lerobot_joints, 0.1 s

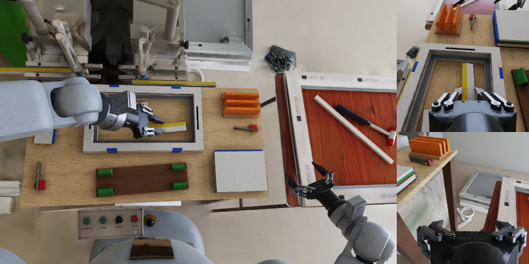R joints -109 64 85 113 14 -27 -65, 298 -466 158, 75 29 -60, 36 -93 0, 102. L joints 131 47 -76 -115 -84 19 17, 394 -22 224, 9 -64 -76, -99 -13 0, 26. Camera 142 9 1068, 27 -15 -95, 0 -99 16
{"right_j1.pos": -109.1, "right_j2.pos": 64.5, "right_j3.pos": 85.0, "right_j4.pos": 113.1, "right_j5.pos": 13.9, "right_j6.pos": -27.1, "right_j7.pos": -65.0, "right_grip.pos": 100, "left_j1.pos": 131.0, "left_j2.pos": 46.6, "left_j3.pos": -75.9, "left_j4.pos": -115.0, "left_j5.pos": -84.0, "left_j6.pos": 19.2, "left_j7.pos": 17.0, "left_grip.pos": 25}

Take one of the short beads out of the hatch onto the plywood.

{"right_j1.pos": -109.1, "right_j2.pos": 64.5, "right_j3.pos": 85.0, "right_j4.pos": 113.1, "right_j5.pos": 13.9, "right_j6.pos": -27.1, "right_j7.pos": -65.0, "right_grip.pos": 100, "left_j1.pos": 129.0, "left_j2.pos": 45.3, "left_j3.pos": -76.5, "left_j4.pos": -115.7, "left_j5.pos": -84.2, "left_j6.pos": 20.8, "left_j7.pos": 19.1, "left_grip.pos": 0}
